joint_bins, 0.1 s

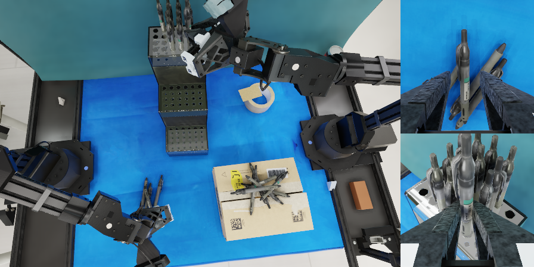R joints -7 -4 -4 -57 49 62, 192 1 401, 70 62 -35, 66 -75 1, 8. L joints -33 9 27 0 54 43, -189 177 58, 0 0 -100, -25 97 0, 26. Camera -146 18 779, 29 -3 -96, -11 -99 0

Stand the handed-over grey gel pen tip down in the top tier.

128 128 129 127 128 129 0 128 129 129 129 127 128 125
